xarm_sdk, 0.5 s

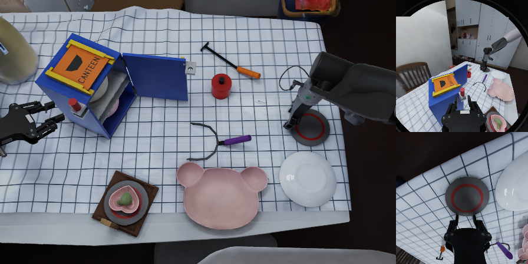R 492 -194 16, 4 10 -99, -91 41 0, 43. L 404 368 252, 57 -73 -37, -78 -62 0, 32. Camera 116 73 856, 37 -1 -93, -1 -100 0
right.set_servo_cartesian([491.7, -194.3, 15.8, 180.0, 6.1, -114.2])
right.set_gripper_position(515)
left.set_servo_cartesian([404.4, 368.3, 251.8, 179.8, -68.0, -51.5])
left.set_gripper_position(382)

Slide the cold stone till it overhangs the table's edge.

right.set_servo_cartesian([473.5, -236.5, 16.1, 180.1, 6.0, -114.3])
right.set_gripper_position(528)
left.set_servo_cartesian([404.4, 368.4, 251.7, 180.0, -68.0, -51.7])
left.set_gripper_position(408)
